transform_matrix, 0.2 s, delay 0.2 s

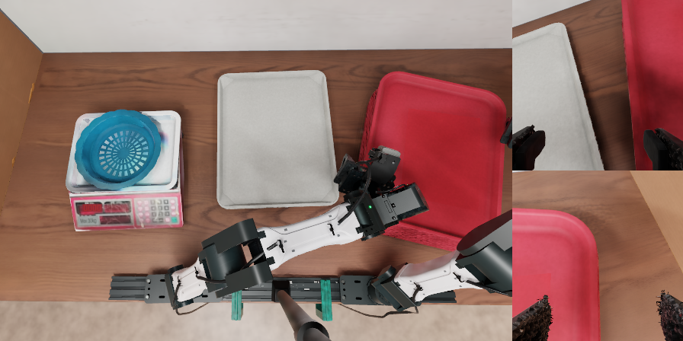R 384 -587 199, 70 -31 -65, -28 -95 15, 63. L 290 -187 185, 84 -10 -54, -25 -94 -22, 62. Camera 32 45 916, 31 2 -95, 1 -100 -2
right matrix: 0.662 -0.276 0.697 0.384 -0.072 -0.949 -0.307 -0.587 0.746 0.152 -0.648 0.199; gripper: 0.063
left matrix: 0.488 -0.248 0.837 0.290 -0.314 -0.945 -0.097 -0.187 0.815 -0.215 -0.538 0.185; gripper: 0.062

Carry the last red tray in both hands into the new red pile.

right matrix: 0.639 -0.274 0.719 0.370 -0.054 -0.948 -0.313 -0.580 0.767 0.161 -0.621 0.224; gripper: 0.064
left matrix: 0.487 -0.251 0.836 0.295 -0.284 -0.951 -0.120 -0.167 0.826 -0.179 -0.535 0.212; gripper: 0.063
